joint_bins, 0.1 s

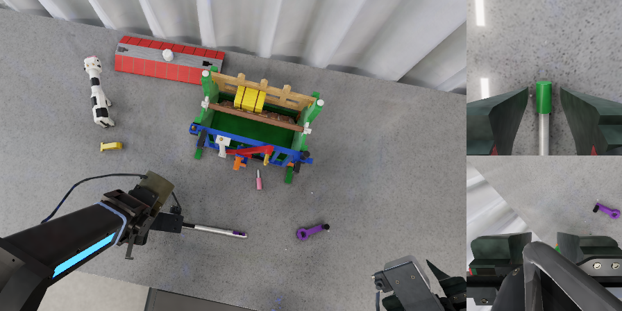R joints -12 60 37 -26 -1 -58, 290 -316 258, 65 -12 -75, -52 66 -55, 36. L joints -19 126 54 -23 -14 70, 283 206 16, -1 26 -97, 100 1 -1, 36. Camera 311 -16 768, 21 3 -98, 18 -98 1

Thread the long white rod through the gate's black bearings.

128 128 128 128 128 128 110 128 128 128 129 128 128 96
